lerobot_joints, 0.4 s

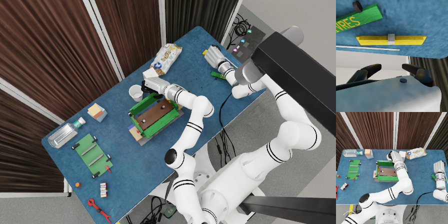R joints 53 -84 -7 -71 -22 63 -70, 516 -451 104, 14 -63 -77, 98 20 1, 39, tips -9 70 130, -9 130 136, -15 88 81, -33 87 76, -52 92 73. L joints -104 -127 -96 -50 -162 -85 -37, 512 -11 218, 3 35 -93, 100 -4 2, 13, tips -7 80 135, -5 118 142, 6 89 89, 23 90 84, 42 97 82. Camera 139 207 1201, 26 -21 -94, -64 -77 0
{"right_j1.pos": 52.6, "right_j2.pos": -84.4, "right_j3.pos": -6.8, "right_j4.pos": -70.6, "right_j5.pos": -22.3, "right_j6.pos": 62.9, "right_j7.pos": -70.2, "right_grip.pos": 38, "right_thumb_x.pos": -9.1, "right_thumb_y.pos": 69.8, "right_thumb_z.pos": 130.2, "right_index_x.pos": -8.7, "right_index_y.pos": 130.4, "right_index_z.pos": 136.2, "right_middle_x.pos": -15.0, "right_middle_y.pos": 88.0, "right_middle_z.pos": 80.7, "right_ring_x.pos": -32.9, "right_ring_y.pos": 87.4, "right_ring_z.pos": 75.9, "right_little_x.pos": -51.9, "right_little_y.pos": 92.2, "right_little_z.pos": 72.7, "left_j1.pos": -103.8, "left_j2.pos": -126.9, "left_j3.pos": -96.1, "left_j4.pos": -50.2, "left_j5.pos": -161.8, "left_j6.pos": -84.8, "left_j7.pos": -37.4, "left_grip.pos": 13, "left_thumb_x.pos": -7.3, "left_thumb_y.pos": 80.1, "left_thumb_z.pos": 135.2, "left_index_x.pos": -5.3, "left_index_y.pos": 118.1, "left_index_z.pos": 142.0, "left_middle_x.pos": 5.6, "left_middle_y.pos": 89.0, "left_middle_z.pos": 88.8, "left_ring_x.pos": 23.4, "left_ring_y.pos": 90.3, "left_ring_z.pos": 84.2, "left_little_x.pos": 41.9, "left_little_y.pos": 97.1, "left_little_z.pos": 81.7}

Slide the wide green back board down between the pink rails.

{"right_j1.pos": 52.6, "right_j2.pos": -84.4, "right_j3.pos": -6.8, "right_j4.pos": -70.6, "right_j5.pos": -22.3, "right_j6.pos": 62.9, "right_j7.pos": -70.2, "right_grip.pos": 35, "right_thumb_x.pos": -9.0, "right_thumb_y.pos": 69.5, "right_thumb_z.pos": 130.2, "right_index_x.pos": -8.7, "right_index_y.pos": 130.6, "right_index_z.pos": 136.2, "right_middle_x.pos": -15.0, "right_middle_y.pos": 88.0, "right_middle_z.pos": 80.7, "right_ring_x.pos": -32.9, "right_ring_y.pos": 87.4, "right_ring_z.pos": 75.9, "right_little_x.pos": -51.9, "right_little_y.pos": 92.2, "right_little_z.pos": 72.7, "left_j1.pos": -103.5, "left_j2.pos": -127.8, "left_j3.pos": -95.2, "left_j4.pos": -48.0, "left_j5.pos": -161.4, "left_j6.pos": -83.2, "left_j7.pos": -39.4, "left_grip.pos": 0, "left_thumb_x.pos": -7.3, "left_thumb_y.pos": 79.4, "left_thumb_z.pos": 135.4, "left_index_x.pos": -5.3, "left_index_y.pos": 118.7, "left_index_z.pos": 142.2, "left_middle_x.pos": 5.6, "left_middle_y.pos": 89.0, "left_middle_z.pos": 88.8, "left_ring_x.pos": 23.4, "left_ring_y.pos": 90.3, "left_ring_z.pos": 84.2, "left_little_x.pos": 41.9, "left_little_y.pos": 97.1, "left_little_z.pos": 81.7}
